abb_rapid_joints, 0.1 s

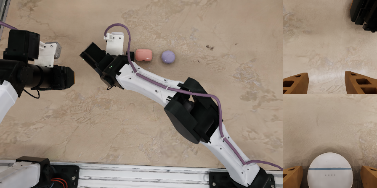R joints 54 145 116 -31 36 44, 425 111 13, 71 -2 -70, -1 -100 2, 68. L joints -3 74 57 -53 11 -9, 278 257 127, 32 -20 -93, 1 -98 21, 39. Camera 18 16 802, 31 0 -95, 4 -100 1
T_ROB_R: MoveAbsJ [53.9,145.3,116.2,-30.8,35.9,43.6], vmax, fine, tool0;
T_ROB_R: g_MoveTo 67.8;
T_ROB_L: MoveAbsJ [-3.3,73.8,56.6,-53.0,10.8,-9.1], vmax, fine, tool0;
T_ROB_L: g_MoveTo 39.3;

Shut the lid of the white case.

T_ROB_R: MoveAbsJ [54.6,143.3,117.2,-34.7,35.9,43.9], vmax, fine, tool0;
T_ROB_R: g_MoveTo 68.2;
T_ROB_L: g_MoveTo 39.6;
